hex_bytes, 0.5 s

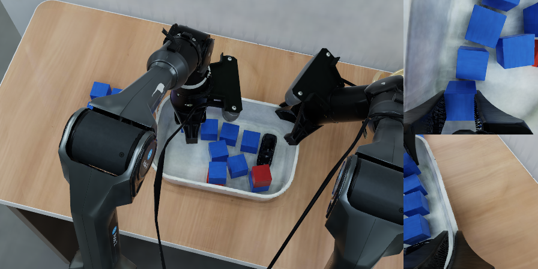R 151 890 472, -60 73 32, 57 11 82, 10. L -21 910 465, -2 100 -3, 7 -3 -100, 29. Camera 959, 0 90 43, 100 0 0

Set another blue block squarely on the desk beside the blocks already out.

800800800800800800F285ED7CE5EF8AB86F48CFFF
